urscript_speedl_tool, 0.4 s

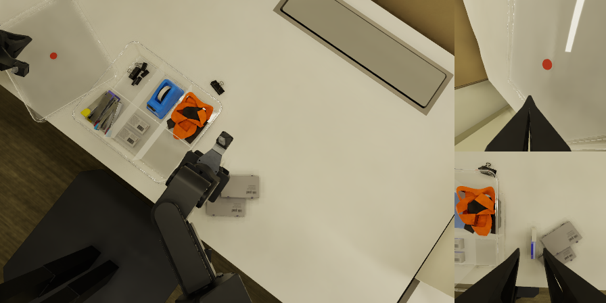R -36 734 53, 19 94 28, 83 0 -56, 38. L -515 779 386, 42 71 56, -43 70 -57, 0. Camera 832, 0 99 12, 100 0 0

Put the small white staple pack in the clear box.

speedl(in_tool([0.001, 0.012, 0.031, -0.01, 0.00, 0.04]), a=5) # right
rq_move(158) # right
speedl(in_tool([0.000, 0.000, 0.000, 0.00, 0.00, 0.00]), a=5) # left
rq_move(255) # left
